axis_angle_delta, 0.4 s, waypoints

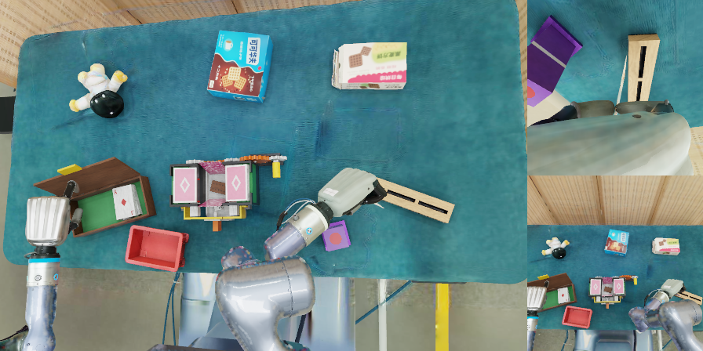R 371 -319 120, -20 -37 -91, 91 -42 -3, 1, tips -2 98 100, -19 117 135, -25 92 89, -46 87 89, -60 89 72. L 359 346 158, 36 -24 -90, 91 -13 39, 41, tips 27 92 117, 48 135 134, 43 85 81, 56 87 66, 71 88 55. Camera 342 -253 906, 10 19 -98, 1 -98 -19

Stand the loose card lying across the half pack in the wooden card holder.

right position: 1.3 -6.3 1.2; rotation: -0.82 0.55 0.14 26.1; gripper: 0.0; thumb: 0.0 0.0 0.0; index: 0.0 0.0 0.0
left position: 0.0 0.0 0.0; rotation: 0.78 -0.53 0.32 0.1; gripper: 3.9; thumb: 0.0 0.0 0.0; index: 0.0 0.0 0.0
